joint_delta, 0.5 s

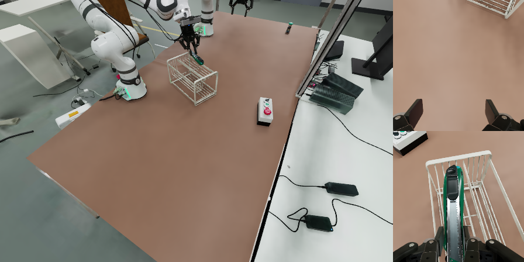R joints -11 -49 73 -149 16 130 77, 293 -228 225, 47 -31 -83, -55 -84 0, 31. L joints 16 -5 -54 -113 -14 117 58, 430 140 341, 1 -19 -98, -100 -1 -1, 88. Camera 814 -1087 757, -30 51 -80, 87 50 -1

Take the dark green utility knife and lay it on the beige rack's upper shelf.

R474517558469518560518469
